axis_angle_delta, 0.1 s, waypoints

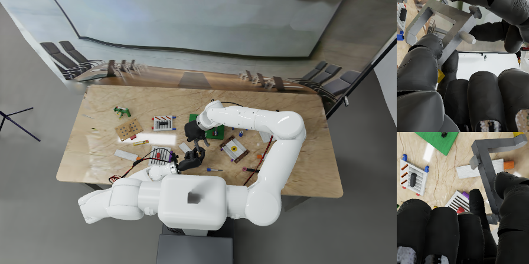R 384 6 211, -18 -28 -94, -13 -94 30, 26, tips 8 -128 188, 10 -164 189, -3 -130 114, 11 -124 105, 25 -126 96. L 330 -5 190, 88 -32 -34, -8 -82 57, 10, tips -8 146 197, -10 154 183, -25 138 99, -4 131 97, 12 130 94. Camera -166 -34 1308, 47 3 -88, 5 -100 -1

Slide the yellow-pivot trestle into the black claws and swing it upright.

right position: -0.2 -0.2 -0.6; rotation: 0.43 0.77 -0.47 0.4; gripper: 2.0; thumb: 0.1 -0.1 0.0; index: 0.1 0.2 -0.1
left position: 0.0 0.0 -0.1; rotation: 0.14 0.91 -0.39 0.3; gripper: 0.0; thumb: -0.1 0.0 0.0; index: 0.0 0.1 0.0
